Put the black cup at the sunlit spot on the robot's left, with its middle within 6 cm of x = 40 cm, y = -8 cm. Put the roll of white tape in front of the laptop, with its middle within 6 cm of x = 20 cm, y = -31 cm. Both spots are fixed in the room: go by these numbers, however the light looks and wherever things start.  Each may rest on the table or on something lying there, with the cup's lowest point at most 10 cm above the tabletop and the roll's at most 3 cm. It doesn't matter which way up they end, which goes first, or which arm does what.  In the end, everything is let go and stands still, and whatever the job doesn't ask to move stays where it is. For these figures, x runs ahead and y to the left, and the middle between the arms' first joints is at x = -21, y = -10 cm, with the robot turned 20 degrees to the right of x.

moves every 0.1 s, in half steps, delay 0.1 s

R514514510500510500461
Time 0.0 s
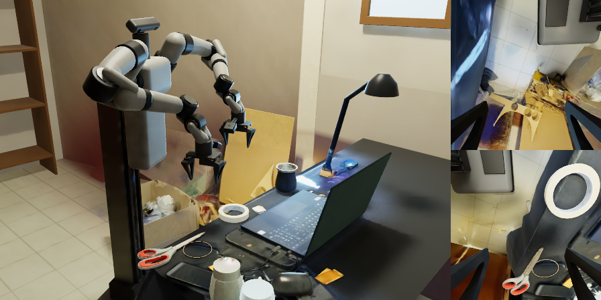C521 R480654574499600499593500464089e413567542 L510652658499600499407500536089e480566730

R525528523502518499461 L493502498
R539542537502526499475 L493502498
R537550544503530503500 L494502500
R543552548504530501500e569586520 L494502500
R543552548504528501500e561588527 L494502500
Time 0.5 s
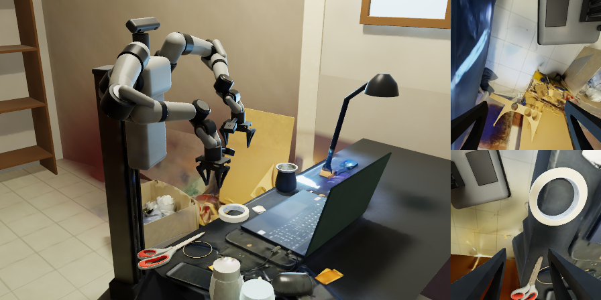C521 R489661578501600498583498445049e424580543 L510652658499600499407500536089e480566730

R536544542504526501500
R533540539504522501500
R513528525503512503500
R500514517
R498502505
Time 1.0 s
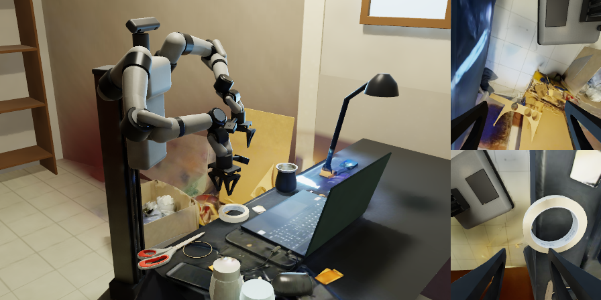C521 R497669585500600500572500430049e434596549 L510652658499600499407500536089e480566730

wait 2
R499502503
hold
R499526503
R500550500
R500570500
R501574502
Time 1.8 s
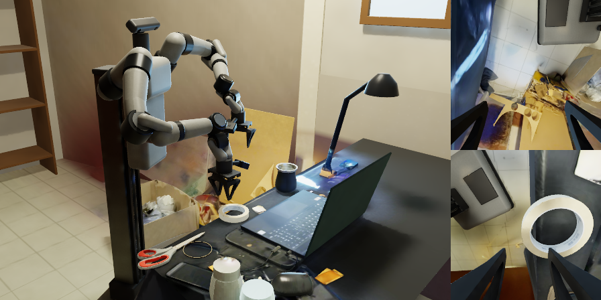C521 R497675584500600499571499429049e434599550 L510652658499600499407500536089e480566730

R500560506
R496546508
R501522508501498497460
R502510506501498497460
R501504504502498499465e504492499
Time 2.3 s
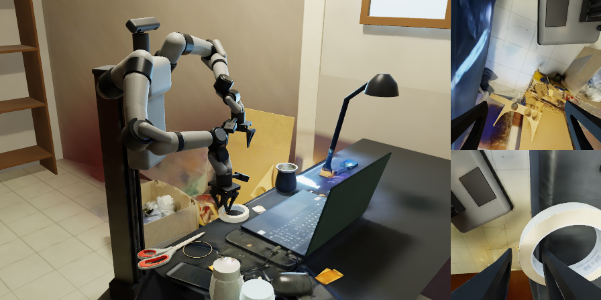C521 R497686584500600499571500429025e433605552 L510652658499600499407500536089e480566730

R501502504500498500485e506490498
R501502502500498500486
R500502506502498499486
R499502504
hold
R501500504
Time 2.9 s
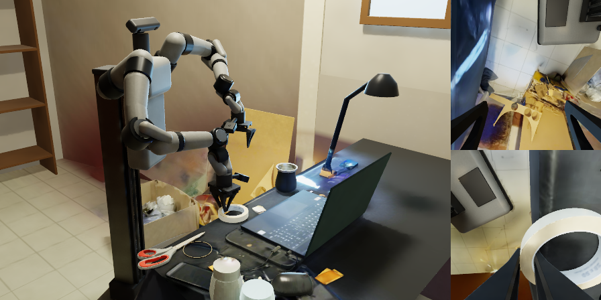C521 R497686584500600499571499429015e433604552 L510652658499600499407500536089e480566730

R499502504
R499502504
hold
hold
hold
hold
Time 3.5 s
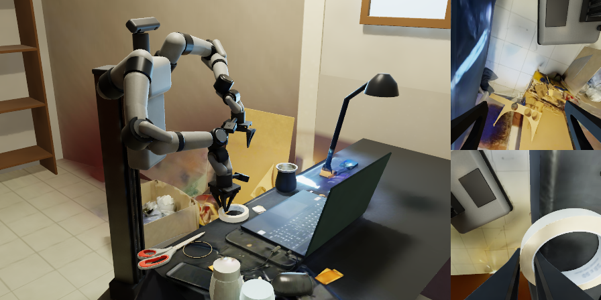C521 R497686584501600500571499430015e434604552 L510652658499600499407500536089e480566730

hold
R503474503
R506448506
R545444524
R577458543
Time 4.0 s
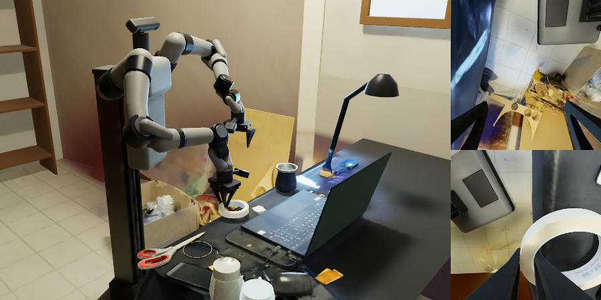C521 R498681586500600500572500430015e436603552 L510652658499600499407500536089e480566730

R592482561
R588498562
R555520534
R524532515e525506527
R505534496e508502510
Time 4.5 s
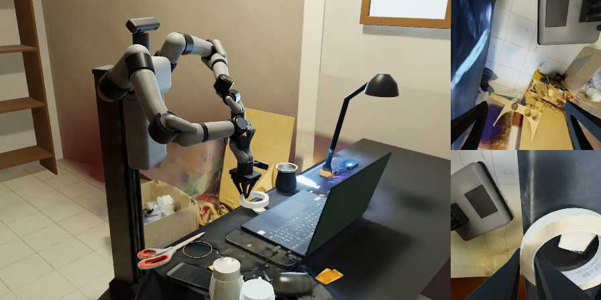C521 R516681598501600501572500430015e451603563 L510652658499600499407500536089e480566730

R497528492
R502510495
R504500499
R503500497
R502500495
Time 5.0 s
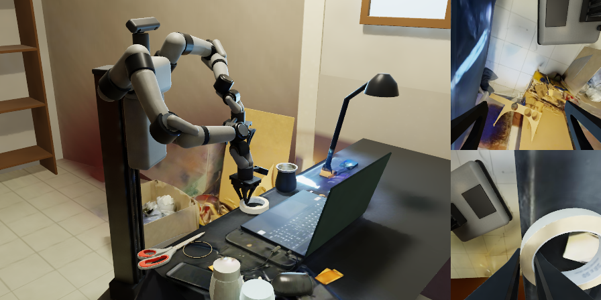C521 R516685598500600500572500430015e452604564 L510652658499600499407500536089e480566730

R502500495
R502500495
hold
R501500497498502501528
R501500497498500501528
R501500497500500500523
R501498496500500500505
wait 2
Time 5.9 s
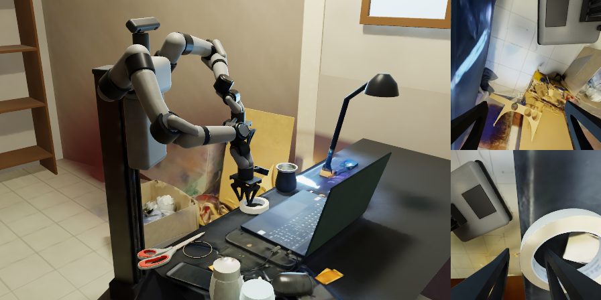C521 R516685598500600500572500430041e451604564 L510652658499600499407500536089e480566730

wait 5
R501478502509504488500
R501456504517508477500
R501446502523514468540
R496452506525514470540
R502460518527514469534
R512464528526514467515
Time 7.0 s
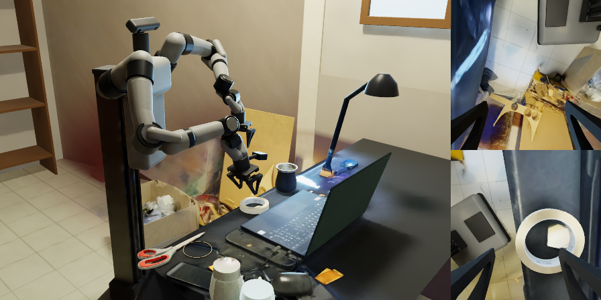C521 R519672598525596515564495424080e438611557 L510652658499600499407500536089e480566730

R522472539528512466506e449546506
R528478549528512466500e459544515
R538480546526514467500
R542480553528514466500
R547478560530512464500
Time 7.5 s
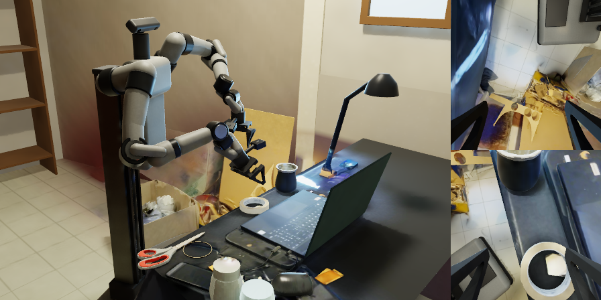C521 R527665607555578530554494416089e427623560 L510652658499600499407500536089e480566730

R550476556529514462500
R546478545526514467500
R539486539524514472500
R524494519512510485500
R508500506503504497500
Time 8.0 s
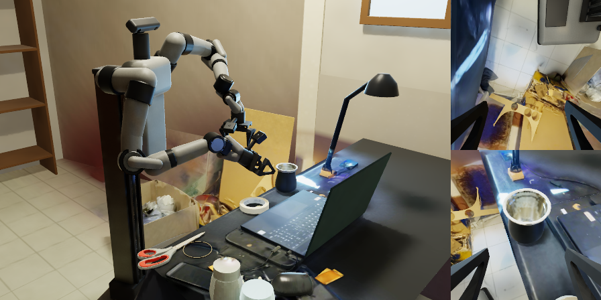C521 R538660620577551538545500411089e423634570 L510652658499600499407500536089e480566730

hold
R501502496
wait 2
R522510507
R540520516
R551520529
R553516534
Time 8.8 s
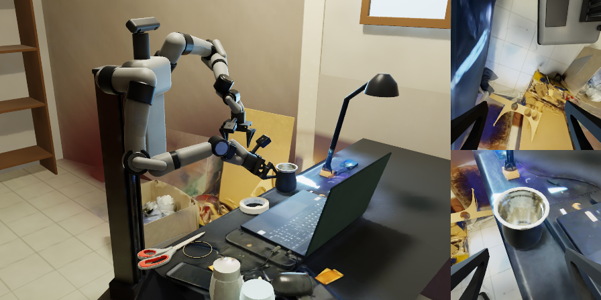C521 R543664620578552536542499409089e426635574 L510652658499600499407500536089e480566730

R547516530
R539512526
R535510526
R532512525
R532514525
